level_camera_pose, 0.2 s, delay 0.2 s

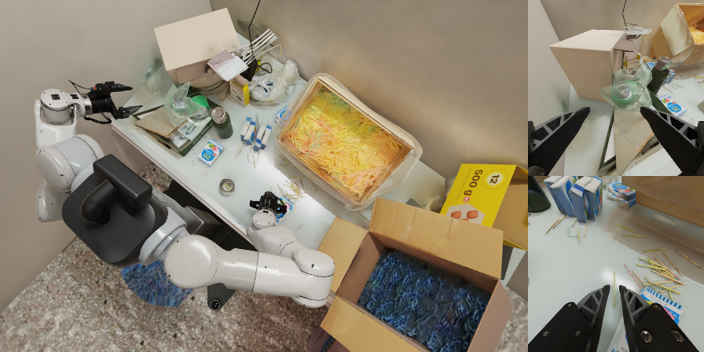R 21 1200 155, 12 79 60, 99 -3 -15, 18. L -499 999 502, 70 58 41, 51 0 -86, 82. Camera 1231, 0 98 20, 100 0 0
R505800289512579560599497485018 L375750376570558541551500414082

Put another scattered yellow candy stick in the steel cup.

R505803287516574565597501476019
